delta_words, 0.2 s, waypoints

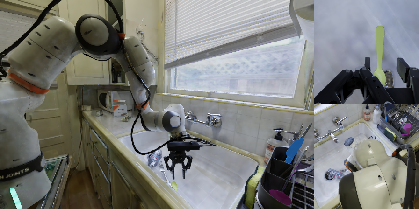R 104 450 527, 4 96 -27, -100 3 -6, 42. Camera 566, 0 18 98, 100 0 0

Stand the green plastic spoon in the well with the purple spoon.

R left 7 down 22 away 4 tipaway 1 cw 1 tipleft 2
